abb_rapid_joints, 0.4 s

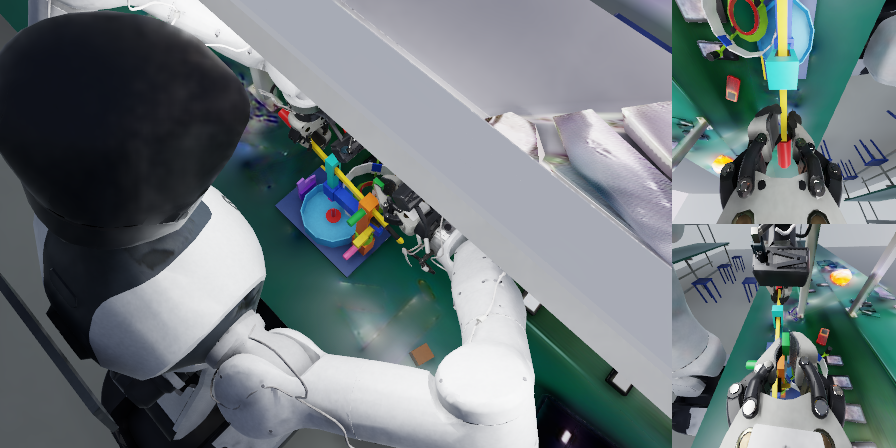R joints 53 -46 -78 -104 -26 -41 -54, 375 -110 341, 0 99 -14, 100 0 0, 10. L joints -60 -76 44 -102 -31 -32 -55, 356 62 314, 0 -2 -100, -100 1 0, 8. Camera 54 -318 1131, 24 25 -94, 71 -70 0
T_ROB_R: MoveAbsJ [53.0,-45.6,-77.6,-103.9,-26.0,-41.2,-54.3], vmax, fine, tool0;
T_ROB_R: g_MoveTo 10.1;
T_ROB_L: MoveAbsJ [-60.2,-76.4,44.1,-102.1,-31.5,-31.9,-54.6], vmax, fine, tool0;
T_ROB_L: g_MoveTo 8.0;

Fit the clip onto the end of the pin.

T_ROB_R: MoveAbsJ [52.7,-46.5,-78.2,-103.7,-26.2,-40.8,-55.2], vmax, fine, tool0;
T_ROB_R: g_MoveTo 0.0;
T_ROB_L: g_MoveTo 0.0;
